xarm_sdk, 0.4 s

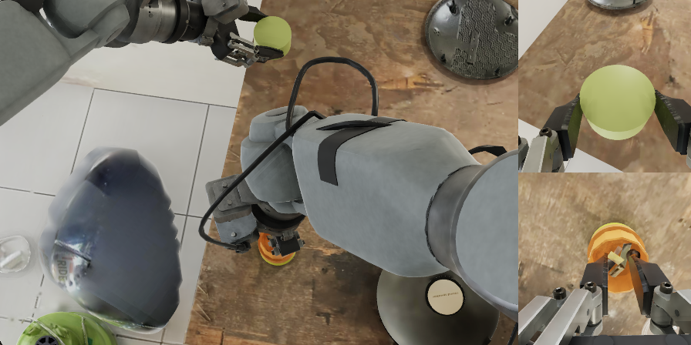R 422 -155 57, 1 0 -100, 89 45 1, 21. L 708 -114 107, 31 -70 -64, -92 -40 0, 55. Camera 202 -161 960, 33 4 -94, 13 -99 0
right.set_servo_cartesian([421.5, -155.5, 57.4, 179.7, 0.2, 116.5])
right.set_gripper_position(179)
left.set_servo_cartesian([707.7, -113.6, 106.5, 180.0, -50.1, -66.3])
left.set_gripper_position(464)

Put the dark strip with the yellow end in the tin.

right.set_servo_cartesian([421.9, -156.2, 70.8, 179.8, 0.1, 116.5])
right.set_gripper_position(168)
left.set_servo_cartesian([707.7, -113.5, 106.5, 180.0, -50.1, -66.3])
left.set_gripper_position(366)
